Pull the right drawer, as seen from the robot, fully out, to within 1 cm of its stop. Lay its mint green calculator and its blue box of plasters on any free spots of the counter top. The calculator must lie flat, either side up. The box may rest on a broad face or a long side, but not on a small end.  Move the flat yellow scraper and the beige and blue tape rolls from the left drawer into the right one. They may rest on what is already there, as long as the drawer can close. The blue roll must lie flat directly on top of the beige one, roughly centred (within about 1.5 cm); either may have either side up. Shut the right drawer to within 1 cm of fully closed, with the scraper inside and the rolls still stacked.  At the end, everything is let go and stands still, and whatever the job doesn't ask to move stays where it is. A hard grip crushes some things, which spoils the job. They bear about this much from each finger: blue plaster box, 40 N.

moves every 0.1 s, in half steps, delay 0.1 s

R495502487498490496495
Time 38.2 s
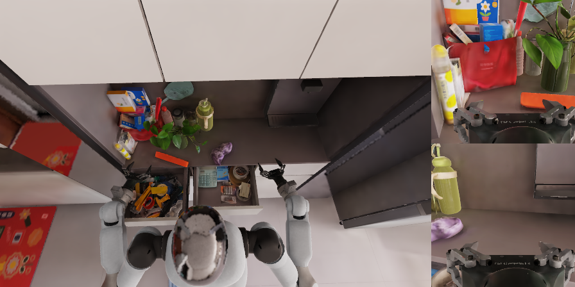C562 R573757365471528591596504529103e592759209 L401754361521528594598498479102e395761204

R491502473495480491495
R490506454492466484489e573414481
R485508440490454480491e585394486
R486516433486450478486
R489514434487452479490
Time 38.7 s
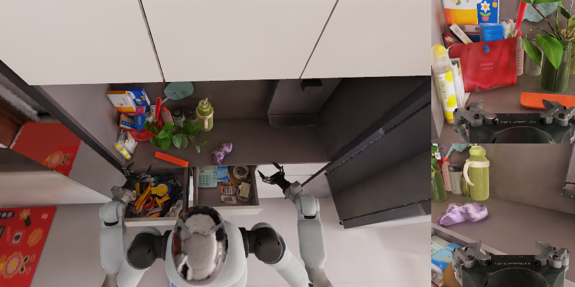C562 R568757354449536578583497555091e604745208 L401754361521528594598498479102e395761204

R490510436487452479486
R488510437489452479490e555434528
R486508437489452479486
R485510436487452479490
R485508436490452480486
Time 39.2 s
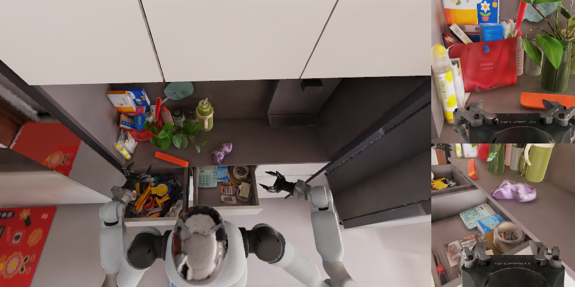C562 R563760337429554545550492586072e618729214 L401754361521528594598498479102e395761204

R485508436490450480490
R484506437490450480485e541440555
R484506437489450479490e541436558
R485508440488456481488
R485506447492460484492
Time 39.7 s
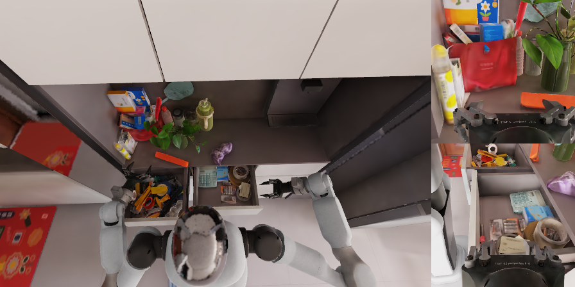C562 R559761320428569508507496600053e627717226 L401754361521528594598498479102e395761204

R488504463495472489493
R493502477496482493500e512470523
R497502490498492496500e505476511
R498500496
hold
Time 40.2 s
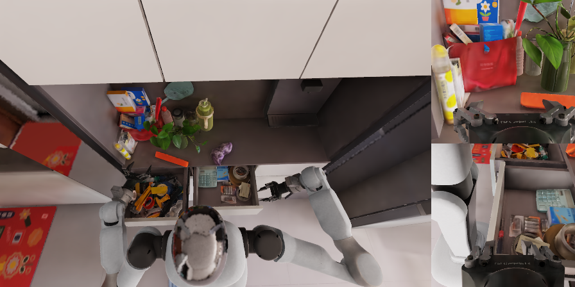C562 R557762313434574492489500599045e630711233 L401754361521528594598498479102e395761204

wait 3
R487512487
R476524474
R461544455
R449556443
R450564449e494472474
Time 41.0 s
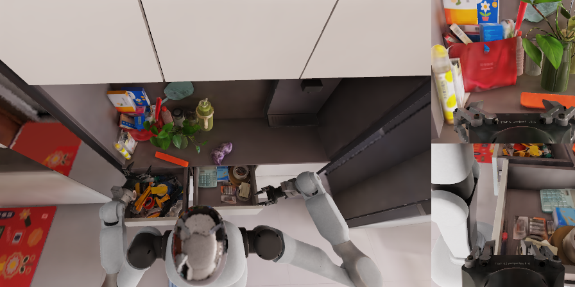C562 R551768308434575493489499599045e629711230 L401754361521528594598498479102e395761204

R455568464e501464497
R469572478
R471570483
R484544468
R493520450
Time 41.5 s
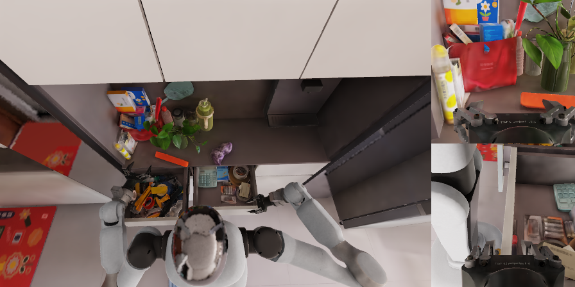C562 R542784302434575493489499599045e629706228 L401754361521528594598498479102e395761204

R499504445
R499502440
R499502436e465508430
R500500442e464508433
R499500458
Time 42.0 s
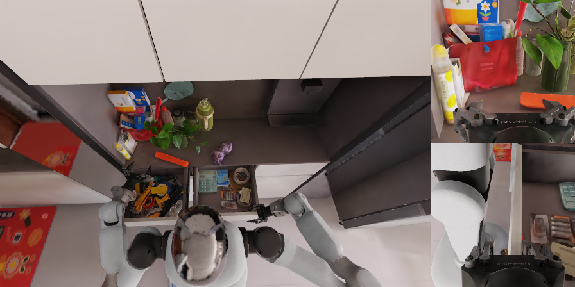C562 R542786290434575493489499599045e623706216 L401754361521528594598498479102e395761204

R497500472
R499500485
R499500489
R499500489
R499500489
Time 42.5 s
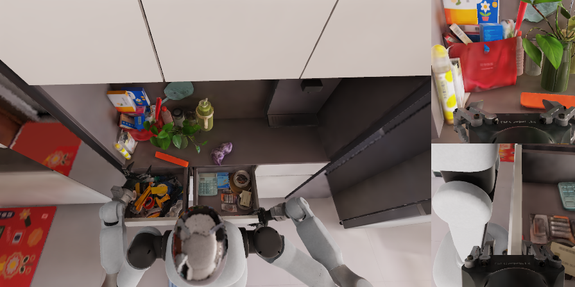C562 R543786286434575494490499599046e620706210 L401754361521528594598498479102e395761204

R499500489
R499500489
R499500489
R499500489
R499498498
R501494506
R514460518
R525428528
R511436566503510496506
R489456598503520492506
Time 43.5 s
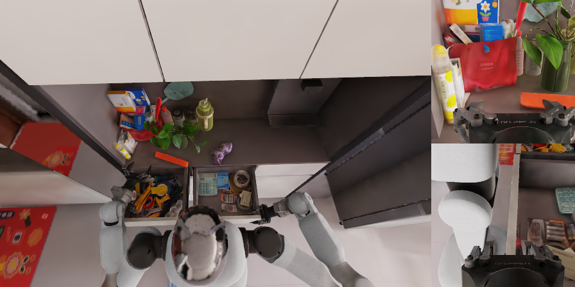C562 R544777290433574492490502599046e622707214 L401754361521528594598498479102e395761204

R466482614502522490515e552492612
R453498620502522490512e553484637
R448508618499522489518
R448508618499524489512
R446510615499528489517
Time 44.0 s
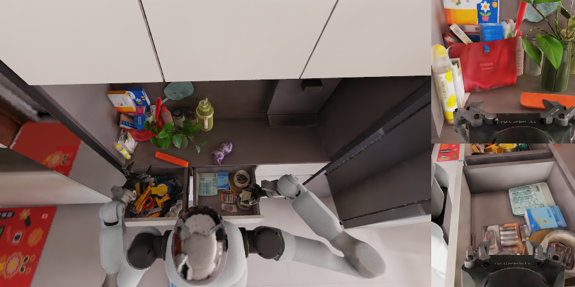C562 R534774320439579507513501599065e632705242 L401754361521528594598498479102e395761204

R448512614499532489511
R457516583499538489510
R466518557497544490505
R481524537496556488500e476400582
R492530524497558486500e471416580
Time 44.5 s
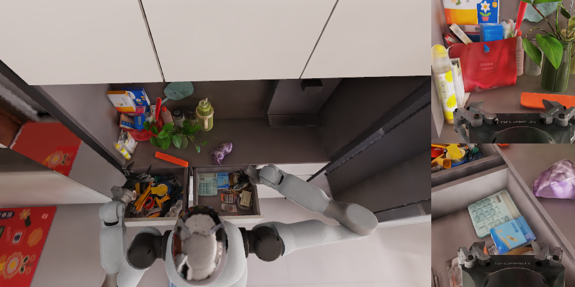C562 R522776341448582523544502590081e632694273 L401754361521528594598498479102e395761204

R489530505496556488500e465432585
R486528498495552491500
R481526494495548491500
R479522497496546493500e428462619
R476522497496544493500
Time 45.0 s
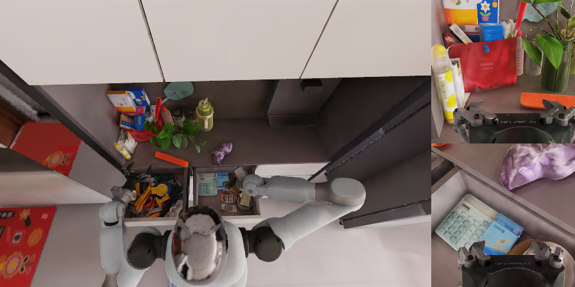C562 R519782345471586542583500556081e621679296 L401754361521528594598498479102e395761204

R478522500496544493500
R476522501497546495500
R476520505498546496500
R477518503498540496500
R478516505498536496500
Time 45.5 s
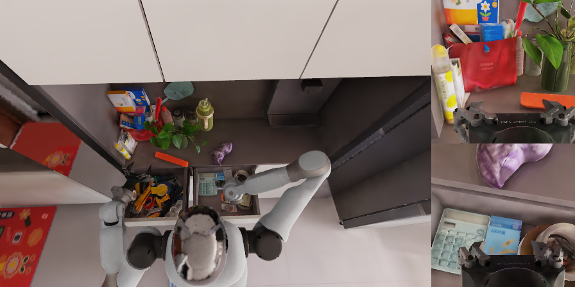C562 R515787345495588547599497516081e599678323 L401754361521528594598498479102e395761204

R484512504498524496500
R489506505499514498500
R497502504500508500500
hold
hold
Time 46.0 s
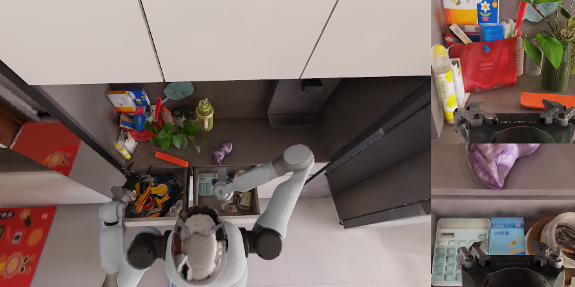C562 R512789346504589546600496500081e588682332 L401754361521528594598498479102e395761204

hold
R500514509
R499526516
R500538518
R503542519
R504538516
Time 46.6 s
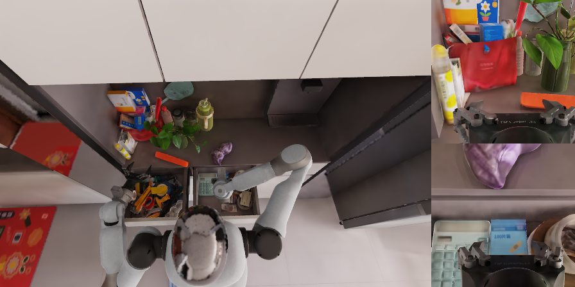C562 R512794349504589546600496500081e587684333 L401754361521528594598498479102e395761204

R503532514
R501522511
R502516508
R502510504500500500481
R503506501500500500481
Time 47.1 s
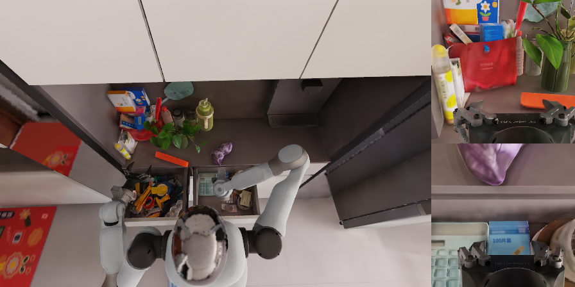C562 R512800351504589546600496499079e586688334 L401754361521528594598498479102e395761204

R503502501500498500481
R501500502500498500490
R503502501500500500492
R503502501500500500493
R503502501500500500493
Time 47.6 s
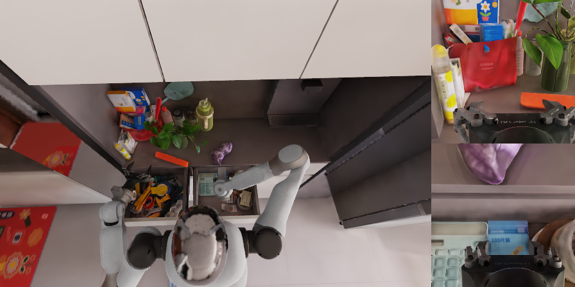C562 R512800352504589546600496500066e587687334 L401754361521528594598498479102e395761204

R503486501
R503470501
R501438502
R500416500
R500400500
R502396499
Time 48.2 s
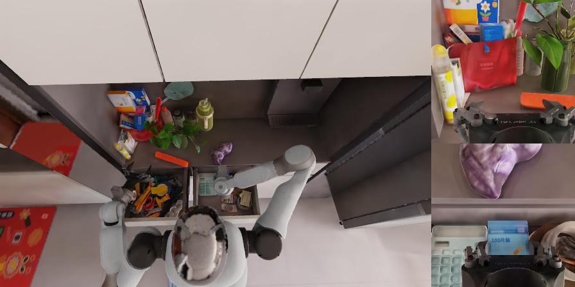C562 R513788350505589545600495500066e590681330 L401754361521528594598498479102e395761204

R500414500
R499434503
R501466502e514496488
R499484503e509504495
hold
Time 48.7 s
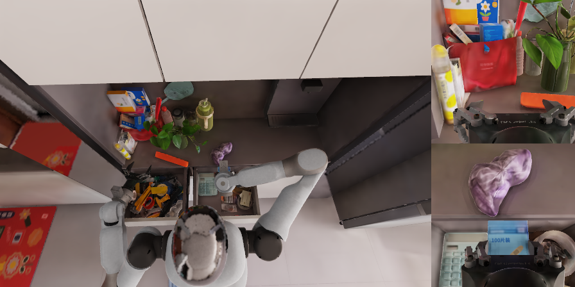C562 R514773350504589546600495500066e596674324 L401754361521528594598498479102e395761204

hold
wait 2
R525488505
R547478510
R582458521
R607446525
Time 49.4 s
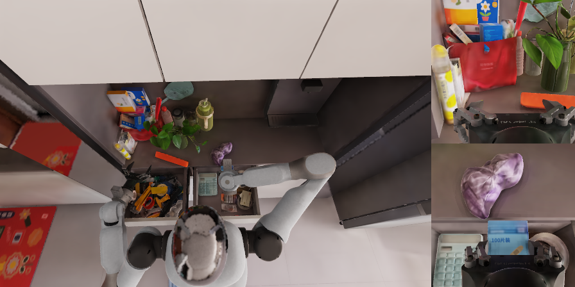C562 R520770351504589545600495501066e603674317 L401754361521528594598498479102e395761204

R611444551
R599450571
R571466605
R544480628e493486504
R525494638e469474540
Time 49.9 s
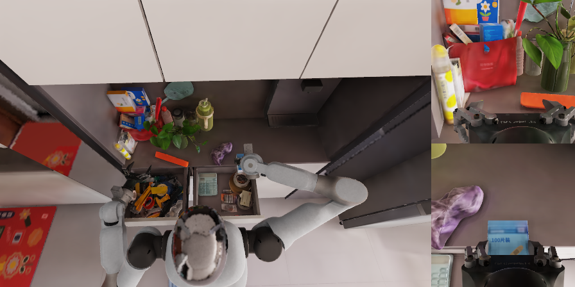C562 R542759368503589546600496502066e621678297 L401754361521528594598498479102e395761204

R518498641
R512502639
R512504639
R511500640
R509500641
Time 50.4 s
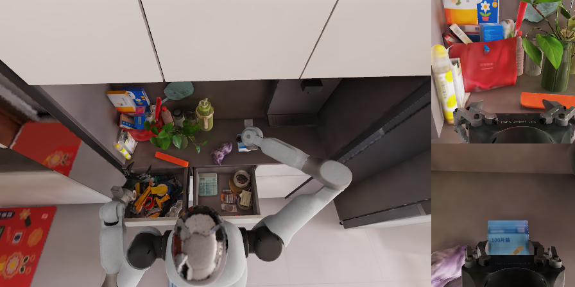C562 R545759402503589545600495501066e610674310 L401754361521528594598498479102e395761204

R510506630
R509514619e435500558
R508526577e453500540
R509536540
R505534515
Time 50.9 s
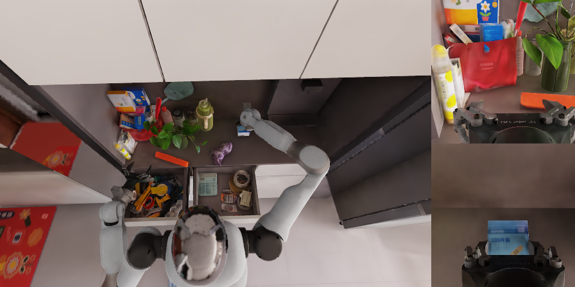C562 R546763427504589546600496500066e598675323 L401754361521528594598498479102e395761204

R500524509
R499508507500498500525
R500504504500500500525e489484501
R501500502500500500519e491482500
R501496502502500499506
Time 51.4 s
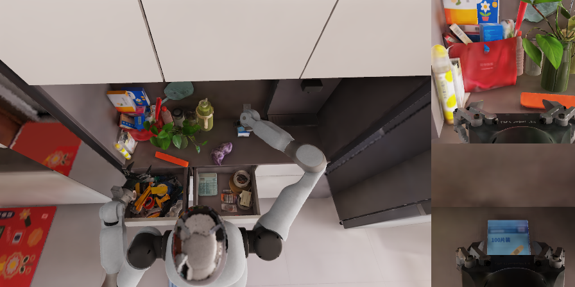C562 R546767429503589545600496500087e596676325 L401754361521528594598498479102e395761204

hold
hold
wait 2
R502480495
R502464490
R499446462499500503500
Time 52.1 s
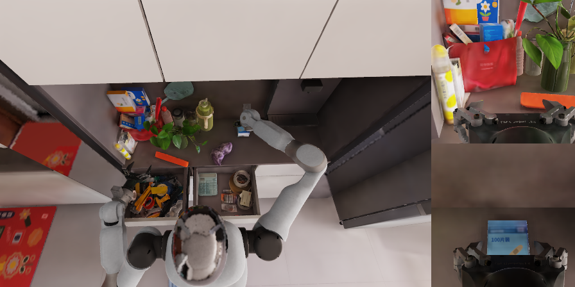C562 R546765428504589546600496500089e597674323 L401754361521528594598498479102e395761204

R496438435496498506500
R491460399496496509489
R489490376495498512489e563482425
R487510359491496513483e567494419
R490510357491496513489
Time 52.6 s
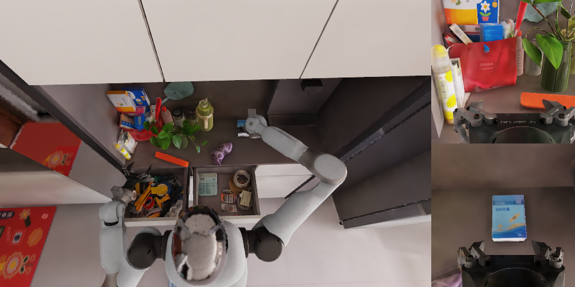C562 R545757407497590542600503501080e608669310 L401754361521528594598498479102e395761204

R489508360494498514485
R487510359494498514490
R482512359492496515486
R479516361492496515490
R454534378494498519489
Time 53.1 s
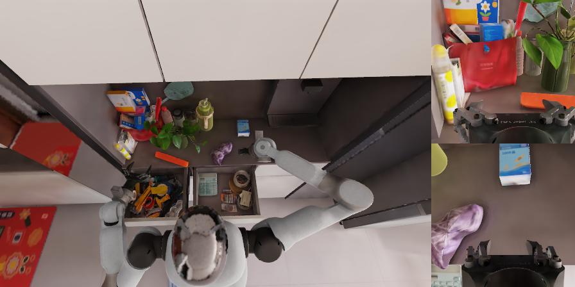C562 R543759372485592537599516502059e623675290 L401754361521528594598498479102e395761204

R430550392496498522493
R407568419497496524495
R396578441495498525500e486504543
R393586453494498523500e472498573
R395588457495496521500
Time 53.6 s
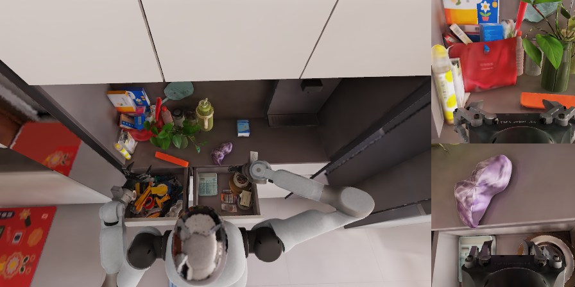C562 R522772354465587536593536502051e626683287 L401754361521528594598498479102e395761204

R406580460496496518500
R417570464495498516500
R444550473496498511500
R464534482496498506500e487534531
R483516493e497524513
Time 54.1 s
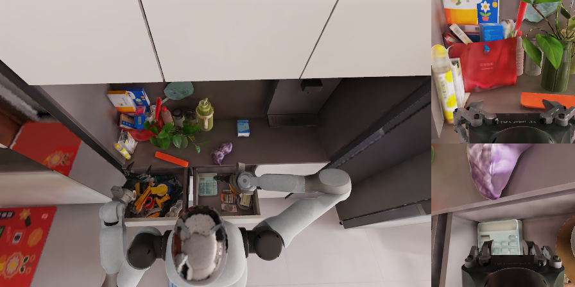C562 R503788347453582533587549502050e618686305 L401754361521528594598498479102e395761204

R494506496
hold
hold
R496526504
R492552511
R493564508
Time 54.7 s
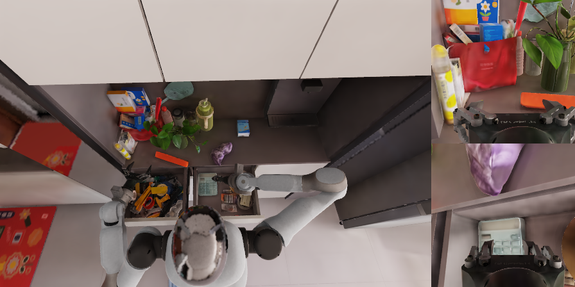C562 R501792348452581533586550502050e617690308 L401754361521528594598498479102e395761204

R494562505
R492544502
R490532498e487522518
R483514497
R479506497
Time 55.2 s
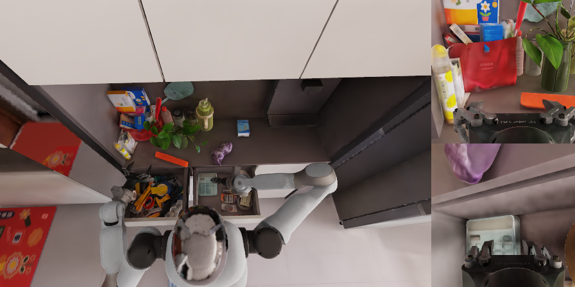C562 R498803349452582533587550502050e612695315 L401754361521528594598498479102e395761204

R472494494
R470488490
R471480488
R470474486502496504500
R472468485502494504500
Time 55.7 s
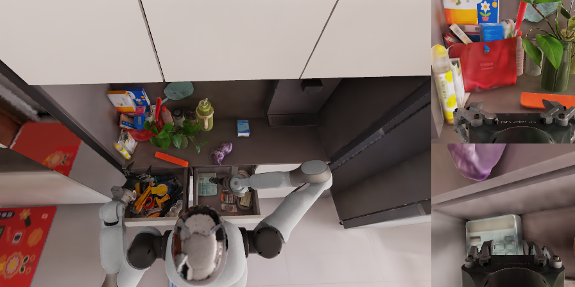C562 R497803349456583534588547499052e609696318 L401754361521528594598498479102e395761204

R474466484502494504500
R474460484502494504500
R476456483502494504500
R473454482501494502500e503498496
R471454483502494499500e497500504
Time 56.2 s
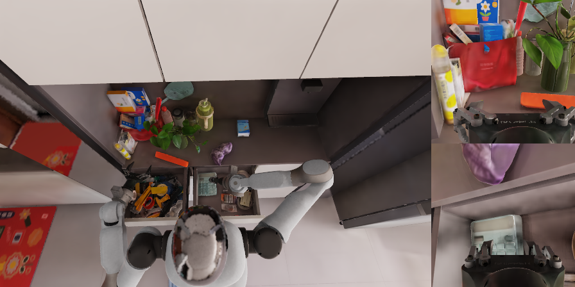C562 R497797348458584534590545499052e609693318 L401754361521528594598498479102e395761204

R470458484501494497500
R470460486501494493500
R469462487501494493500
R468466489502494495500e478506522
R473476491e490516512
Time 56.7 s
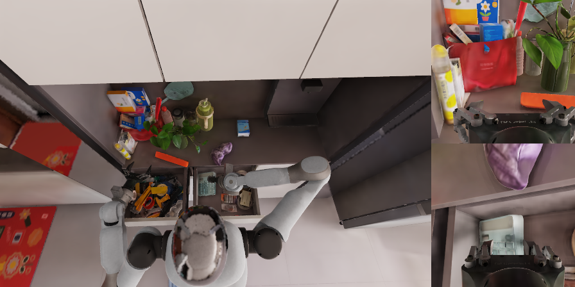C562 R495790346466588534593536500052e606690321 L401754361521528594598498479102e395761204

R478488491
R480492492500496504500
R480494492500496504500
R480494492500496504500
R480494492500496504500
R482494491500496504500
R482494491500496504500
R478488493501496502500
R476482492499496498500
R471478492500496496500
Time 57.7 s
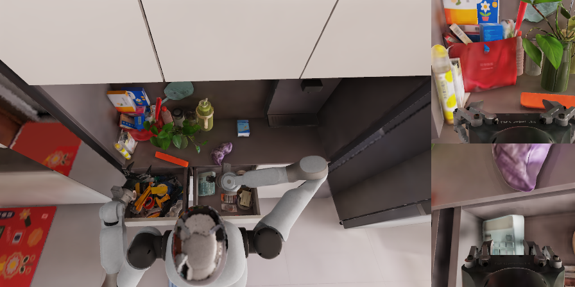C562 R493787346468588534594534500052e603692323 L401754361521528594598498479102e395761204

R470476493502496495500e474520524
R467476492501494493500e470532529
R467478492500496491500
R466480495500498491500
R466482495500498491500e448514535
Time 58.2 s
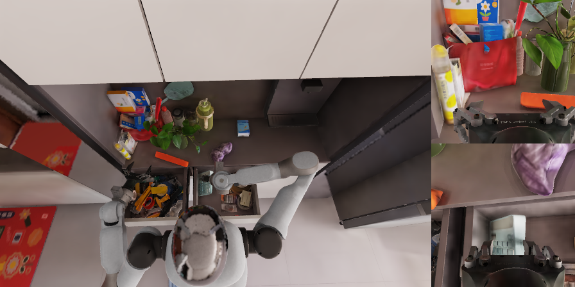C562 R489782346476591534597525501052e595693329 L401754361521528594598498479102e395761204

R465486497500498491500e447520533
R465488497499498489500
R463490498499498489500
R463492498499498489500
R463496498499498489500
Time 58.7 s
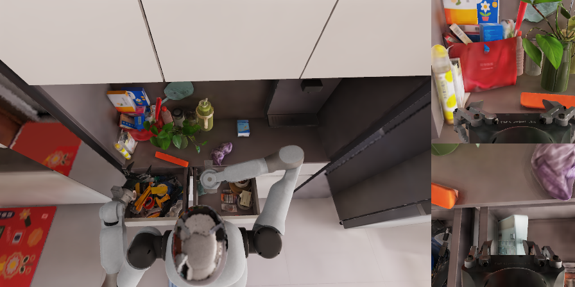C562 R482779346485593534599515502051e581693337 L401754361521528594598498479102e395761204

R462498497499498489500e434506524
R464502496500500491500e440512519
R464504496
R466506495
R470510495
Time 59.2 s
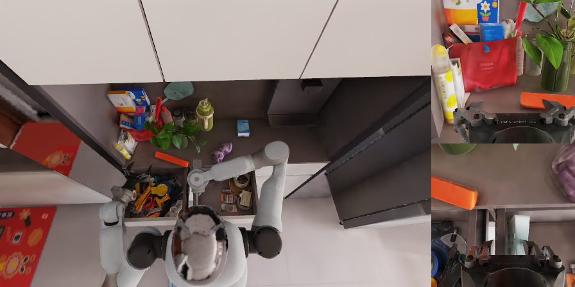C562 R474777346491593536600508502051e568693342 L401754361521528594598498479102e395761204

R482500491
R495492489
R505486493
R510482497
R526490498499500503500
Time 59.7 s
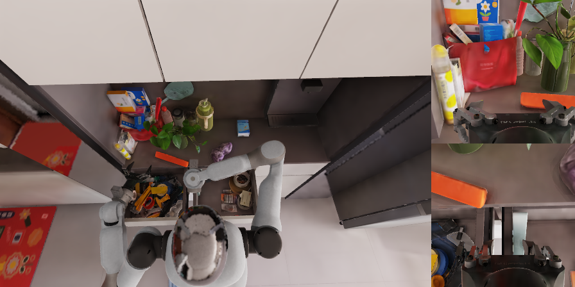C562 R471776345492594534600508502050e565693342 L401754361521528594598498479102e395761204

R536498500500500504500
R530510501
R519520497
R509526495
R505526497
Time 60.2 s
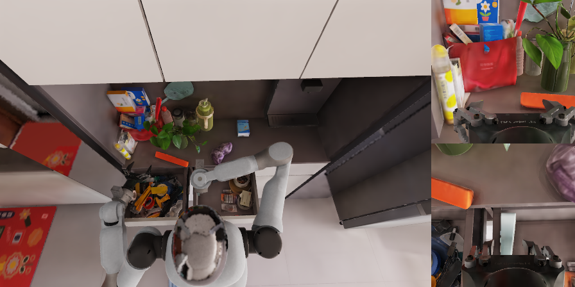C562 R477777345490593535599510502050e573693340 L401754361521528594598498479102e395761204

R514520497498500510500
R526512498498500519500
R537510497498500519500
R533512494497500517500
R524522495498500510500
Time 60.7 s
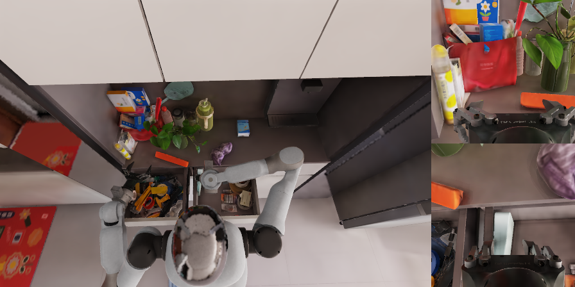C562 R481780346479591534598522502050e585698336 L401754361521528594598498479102e395761204

R515530495
R504520494498500501460
R503508496498500501460
R500502500500500500467
R501502497499500498485
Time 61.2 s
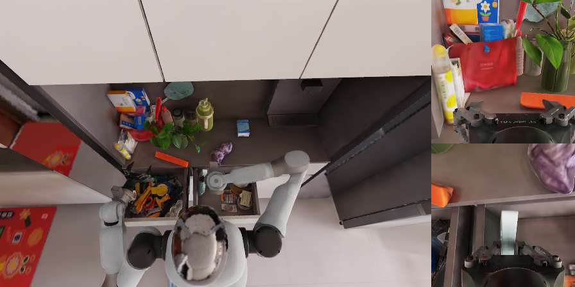C562 R483783346476591534597525502023e591700333 L401754361521528594598498479102e395761204

R503502496499500498485
R503504496499500498485
R505486497
R508470498
R506450504
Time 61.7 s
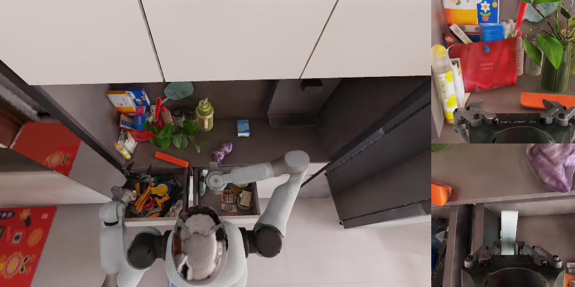C562 R484783345477592533597523502023e591699333 L401754361521528594598498479102e395761204

R505438506
R504442507
R504448507
R501468506
R498484505
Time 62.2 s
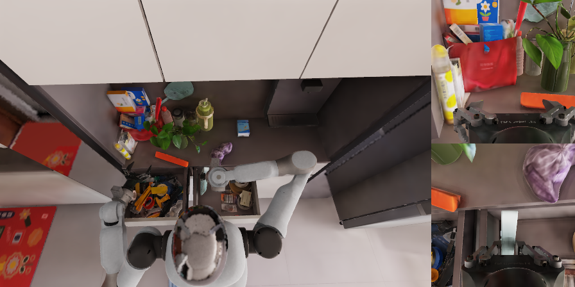C562 R486771345477592533597523502023e594694331 L401754361521528594598498479102e395761204

R497494504
R497496504
R497496504
R497496504
R497496504
R497496504
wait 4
R512494496499498512490
R523488493500496522490
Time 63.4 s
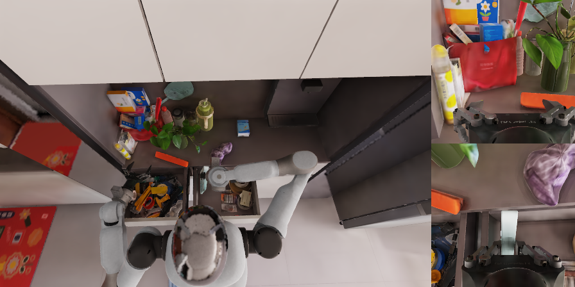C562 R486770345475591534597526503023e597694327 L401754361521528594598498479102e395761204

R551482485500494536490
R562476480501490547490
R580472480500494549490
R582472481498494550490
R602468489501504547490
